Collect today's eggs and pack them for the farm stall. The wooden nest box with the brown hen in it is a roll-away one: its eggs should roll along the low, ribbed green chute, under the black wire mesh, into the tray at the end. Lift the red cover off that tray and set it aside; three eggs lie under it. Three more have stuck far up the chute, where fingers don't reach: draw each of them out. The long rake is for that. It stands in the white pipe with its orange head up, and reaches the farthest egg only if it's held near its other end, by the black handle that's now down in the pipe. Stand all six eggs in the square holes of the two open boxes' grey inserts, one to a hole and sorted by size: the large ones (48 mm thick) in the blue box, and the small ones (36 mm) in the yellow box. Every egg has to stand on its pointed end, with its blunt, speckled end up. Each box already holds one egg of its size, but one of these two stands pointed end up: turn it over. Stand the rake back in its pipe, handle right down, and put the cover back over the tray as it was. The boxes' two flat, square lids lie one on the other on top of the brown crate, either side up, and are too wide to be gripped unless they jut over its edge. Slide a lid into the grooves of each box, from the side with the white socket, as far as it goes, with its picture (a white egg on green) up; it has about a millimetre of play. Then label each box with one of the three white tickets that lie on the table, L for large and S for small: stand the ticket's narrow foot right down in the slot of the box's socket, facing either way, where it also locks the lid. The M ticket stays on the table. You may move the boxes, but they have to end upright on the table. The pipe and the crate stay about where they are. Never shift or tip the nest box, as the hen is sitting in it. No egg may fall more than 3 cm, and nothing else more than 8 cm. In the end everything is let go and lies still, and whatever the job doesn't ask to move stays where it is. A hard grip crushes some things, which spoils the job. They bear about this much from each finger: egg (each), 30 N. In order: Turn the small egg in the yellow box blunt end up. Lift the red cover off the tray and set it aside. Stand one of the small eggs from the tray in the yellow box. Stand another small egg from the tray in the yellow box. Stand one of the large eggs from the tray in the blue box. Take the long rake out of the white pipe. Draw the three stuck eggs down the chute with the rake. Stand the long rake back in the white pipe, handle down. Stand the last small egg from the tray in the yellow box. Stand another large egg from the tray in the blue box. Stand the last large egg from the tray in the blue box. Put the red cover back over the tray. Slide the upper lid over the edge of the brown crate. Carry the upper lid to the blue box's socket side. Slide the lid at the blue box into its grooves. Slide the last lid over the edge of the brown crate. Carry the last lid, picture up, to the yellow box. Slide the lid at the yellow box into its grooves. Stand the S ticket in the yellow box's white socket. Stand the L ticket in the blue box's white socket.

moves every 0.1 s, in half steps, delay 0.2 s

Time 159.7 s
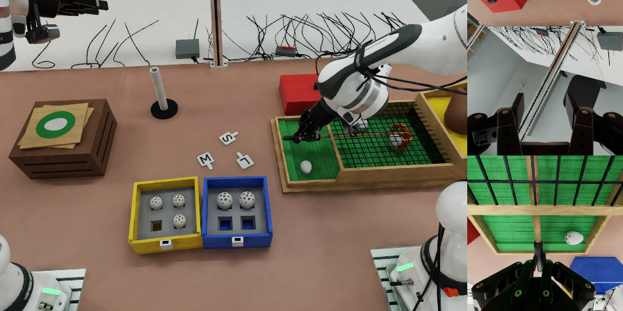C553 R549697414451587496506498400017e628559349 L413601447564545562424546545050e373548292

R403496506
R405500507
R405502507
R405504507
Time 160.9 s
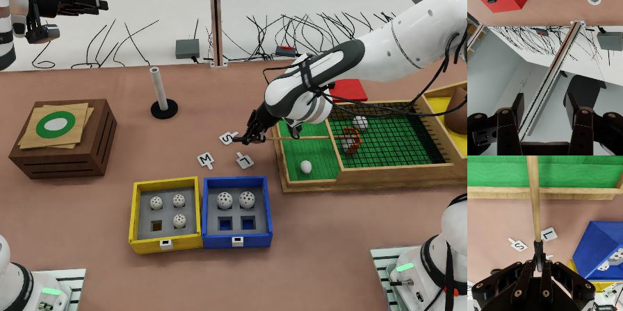C553 R505696411450587495506498400017e609568357 L413601447564545562424546545050e373548292

R402502510
R403502508
R407502507
R410502506
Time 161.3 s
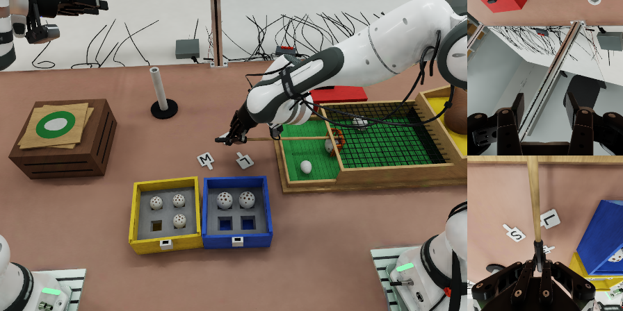C553 R491696410450587497505499400017e601573358 L413601447564545562424546545050e373548292

R418502506
R424500507
R436500508
R444500508
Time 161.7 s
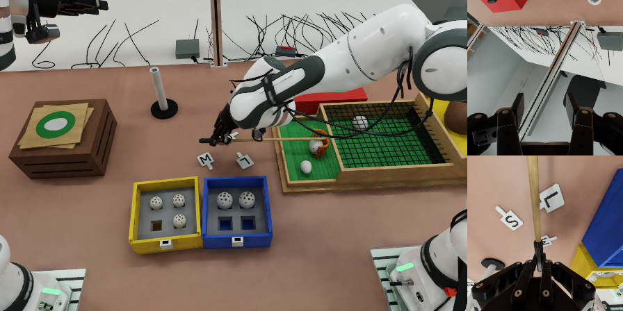C553 R479697410450586497505500400017e593577358 L413601447564545562424546545050e373548292

R459500508
R469500507
R482498508
R490498506
